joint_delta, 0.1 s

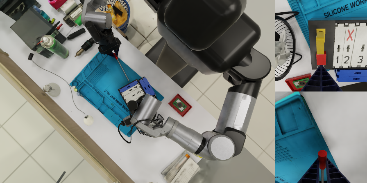R joints 7 -70 4 -128 -75 70 48, 235 -269 46, 8 26 -96, -95 30 1, 14. L joints -91 46 -74 -101 91 86 30, 340 66 139, 0 0 -100, -28 -96 0, 0. Camera 352 21 1051, -6 -5 -100, -69 72 0

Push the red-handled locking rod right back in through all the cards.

R563459414426454504531486
